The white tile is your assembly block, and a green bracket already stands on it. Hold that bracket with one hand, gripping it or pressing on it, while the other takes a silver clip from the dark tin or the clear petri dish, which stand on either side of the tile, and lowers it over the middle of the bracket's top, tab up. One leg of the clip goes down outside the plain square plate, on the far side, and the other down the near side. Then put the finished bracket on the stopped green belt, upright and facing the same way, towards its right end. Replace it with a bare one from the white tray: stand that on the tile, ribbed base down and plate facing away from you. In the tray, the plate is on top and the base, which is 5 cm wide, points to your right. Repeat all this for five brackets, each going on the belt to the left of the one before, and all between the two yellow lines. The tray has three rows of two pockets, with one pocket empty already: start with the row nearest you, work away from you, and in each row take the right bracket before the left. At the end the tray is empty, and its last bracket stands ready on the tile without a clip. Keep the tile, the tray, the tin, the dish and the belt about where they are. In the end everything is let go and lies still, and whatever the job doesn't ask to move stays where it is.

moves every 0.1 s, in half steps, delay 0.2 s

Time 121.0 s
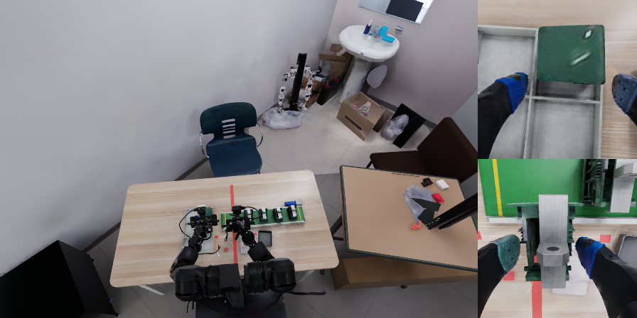C556 R492825369501594533599495512050e526781308 L447840389496573568600500506076e436780301

R499544522 L504498504
R506534500 L504498504
R506510500 L504498502
R501492512
R501492512
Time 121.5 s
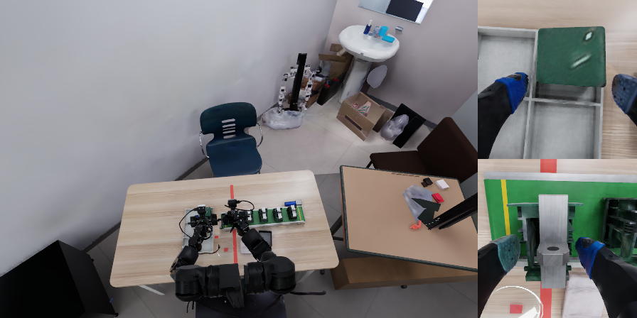C556 R489833375501595531599494513050e521775319 L447840389496573568600500505076e437780301

R501492512
R501492510
R500494506
R500496504
hold
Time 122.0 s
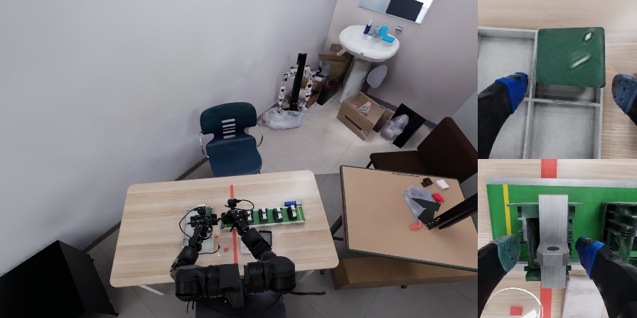C556 R489832376501595532599494513050e521774319 L447840389496573568600500505076e437780302

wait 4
R500506500 L500506504
R500512500 L499510508
R502516498 L497512508
R502518496 L495512508500502502500
R502510498498500500514 L495514508
R504506498498500498514 L497514508
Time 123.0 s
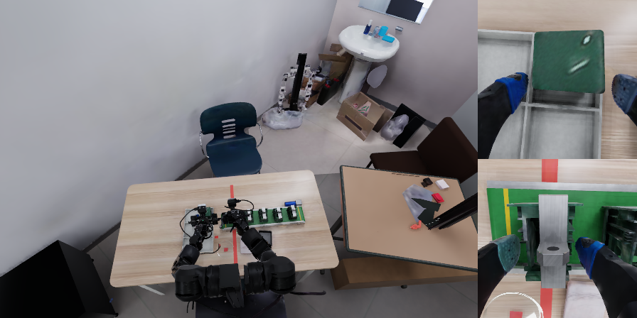C556 R488834377501594534599495513050e521774320 L447842391497572569600500505076e438780303

R502502498498500500512 L500510504500500500460
R502504496 L498506500500500500460
R502506494 L498502500498500502460
R502504494 L498502500498500502460
R502504496 L498502498500500500460
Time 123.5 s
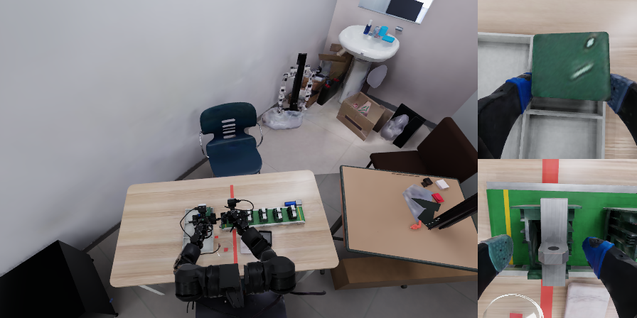C556 R488834377501594534599495513063e521773321 L447843392497572569600500505060e440780305

R502504498 L498502498500500500460
R503476486
R502448476
R498432476 L501460492
R496430476 L503418484
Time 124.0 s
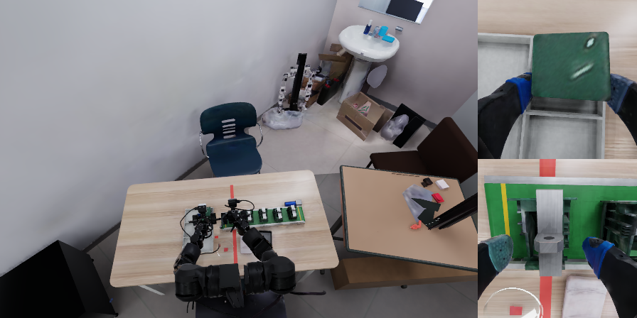C556 R489829374502595532599494512063e525775320 L447843392497572569600500505060e438779303

R500438472510482503500 L520398475514522507490
R502446468516468505500 L538402466523542512490
R507464462518458505519 L550436445525558518490
R506470466522452505519 L558454438531570520490
R506476468522450507510 L556462438533574522490
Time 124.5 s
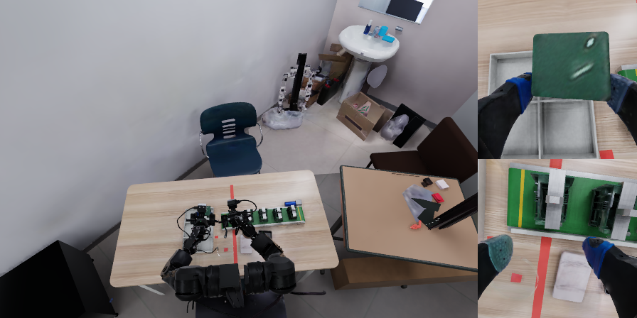C556 R491816367493592539595494530071e537778315 L452823385507564576598510482060e426776294

R506478468524450508500 L554466437531572522490
R508480468524450506500 L548470445533570522490e466468474
R508480466522448505500 L543474451533570522490e475472484
R508478468522448507500 L533484454533568522490
R508480466522450507500 L527486462534568524490
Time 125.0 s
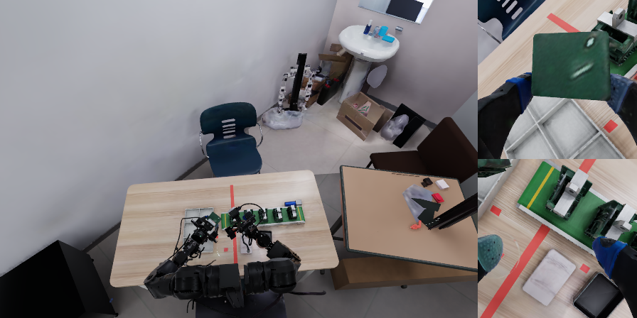C556 R496812360468582548573489568081e554778307 L468815369547547575563542434061e415768286

R510480467522450505500 L522490467534566524490
R510480467522450505500 L520488473534566524490
R510480467520450505500 L518492475534568524490
R510482467520450505500 L516492475534566524490
R510482469522452505500 L518492477535566522490
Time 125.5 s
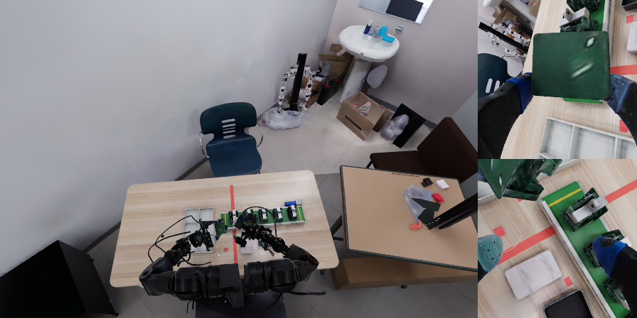C556 R499807353442570541536477590081e569770302 L476812357579540546504573431061e412763290

R512484467522452505500 L522488475537568520490
R512484465520450505500 L521486479537566520490
R512486465520450503500 L522488477537566522490
R512486471520452503500 L524488478537568522490
R510486471518454505500e518462523 L524486476537568520490
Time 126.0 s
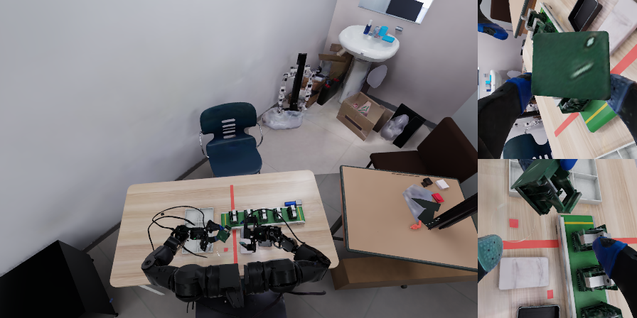C556 R502803347423559524496459591081e576762302 L480812347586551508453583471061e414761300

R493502482514468503500e504476528 L524488476537568520490
R480518493510480499500 L524488474537570520490
R458526497504490502500 L519486485521542509490e516502523
R448530501 L510490497506514500490e508506505
R452532503500500500494e470522530 L502498500
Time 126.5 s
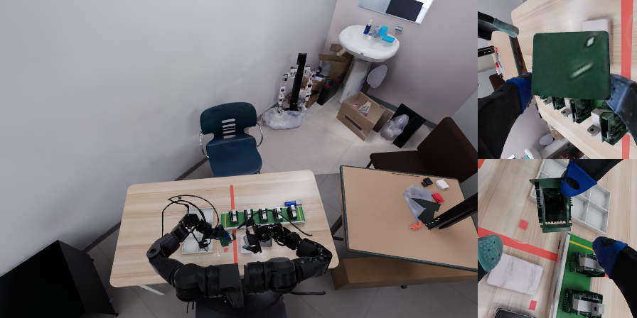C556 R499804344418556509474449582081e577759306 L483811340571567480437574525061e417759309

R460530503500500500494e474512530 L502498502
R476520504500500498489 L504496500
R484510503500500500491 L502496502
R490504503500500500460
R492504503500500500460
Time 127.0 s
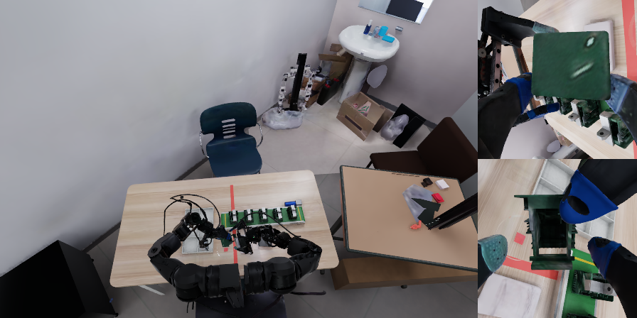C556 R490810344418556508474449582069e571764311 L483811340571568479437573526061e417760310

R496502502502500500460
R498502500500500500460
R500502498500500500460
R500502498500500498460
hold
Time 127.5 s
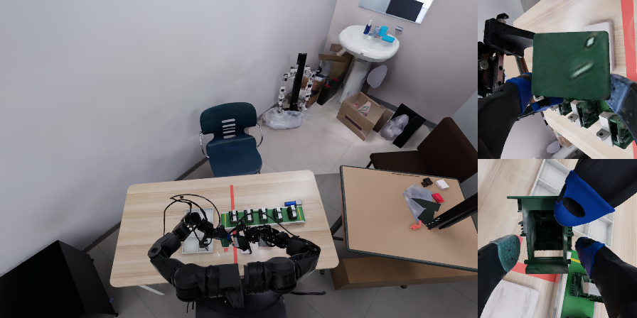C556 R489810344417555509474449582050e570765312 L483811340570568479437573526061e417760310

hold
L502500502502498500521
L502500500502498500521
L500500500500500500517
R498496500 L496502496
L496502496
